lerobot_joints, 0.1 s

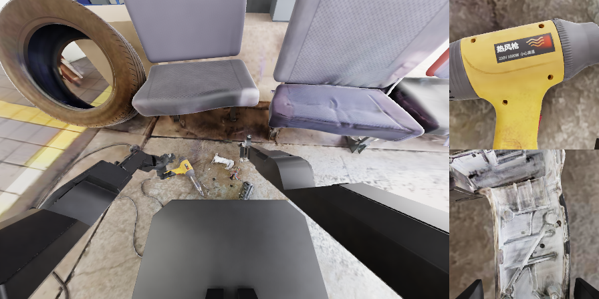R joints -40 -7 2 -2 -3 -8 16, 627 -128 71, 44 -1 -90, -3 -100 0, 54. L joints 27 -30 -33 33 -19 -53 10, 503 328 101, 19 -43 -88, -92 -40 0, 86. Torso joints 304. Base. Camera 217 23 811, 51 -1 -86, 0 -100 1
{"right_j1.pos": -39.8, "right_j2.pos": -6.9, "right_j3.pos": 2.2, "right_j4.pos": -2.0, "right_j5.pos": -3.0, "right_j6.pos": -8.1, "right_j7.pos": 15.7, "right_grip.pos": 54, "left_j1.pos": 27.0, "left_j2.pos": -29.7, "left_j3.pos": -33.5, "left_j4.pos": 33.4, "left_j5.pos": -19.4, "left_j6.pos": -53.1, "left_j7.pos": 10.4, "left_grip.pos": 86, "t1.pos": 304.2, "forward.pos": 0.0, "left.pos": 0.0, "turn_left.pos": 0.0}

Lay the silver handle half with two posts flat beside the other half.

{"right_j1.pos": -39.9, "right_j2.pos": -6.9, "right_j3.pos": 2.3, "right_j4.pos": -1.9, "right_j5.pos": -3.1, "right_j6.pos": -8.0, "right_j7.pos": 15.7, "right_grip.pos": 27, "left_j1.pos": 26.4, "left_j2.pos": -29.9, "left_j3.pos": -32.4, "left_j4.pos": 35.7, "left_j5.pos": -18.1, "left_j6.pos": -53.8, "left_j7.pos": 9.0, "left_grip.pos": 86, "t1.pos": 306.5, "forward.pos": 0.0, "left.pos": 0.0, "turn_left.pos": 0.0}
